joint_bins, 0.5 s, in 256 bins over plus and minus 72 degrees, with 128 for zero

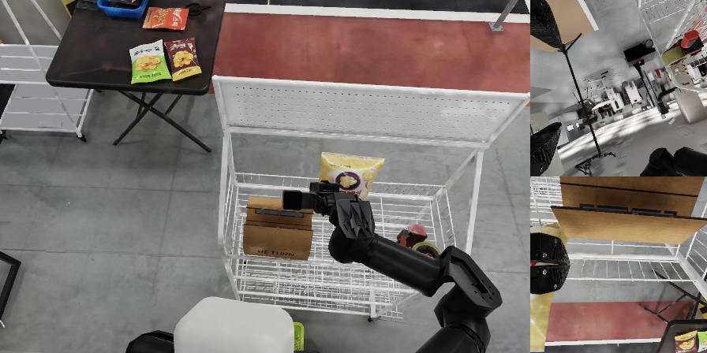R joints -64 -50 72 -120 9 64 47, 562 -170 185, 55 15 -82, 83 -2 56, 0. L joints 32 7 -9 -133 22 74 -59, 120 -89 129, -3 -99 -11, -38 -9 92, 94. Camera 60 -40 1218, 47 1 -88, 2 -100 0

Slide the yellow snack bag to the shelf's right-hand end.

117 131 141 139 134 113 138 0 128 128 128 128 128 128 128 255
